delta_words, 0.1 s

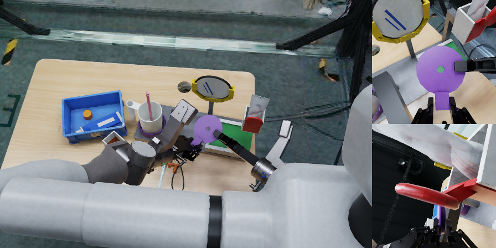R 88 949 503, -73 8 68, 28 94 20, 11. L 23 963 481, 54 68 50, 73 -8 -68, 25. Camera 1115, 0 87 49, 100 0 0

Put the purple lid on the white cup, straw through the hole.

R right 0 close 11 L right 1 tipaway 0 close 25
